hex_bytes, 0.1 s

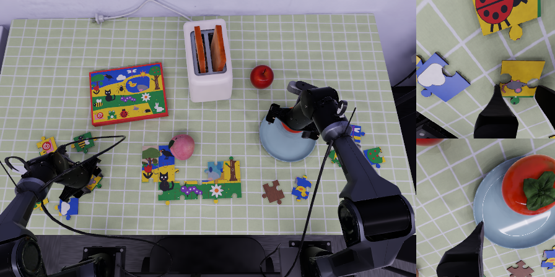R 238 771 235, -1 100 3, 92 2 -39, 99. L -351 837 79, 9 99 -6, 58 0 82, 49. Camera 848, 0 97 25, 100 0 0

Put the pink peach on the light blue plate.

7336FF7E98198136DE00A800800800800800800920
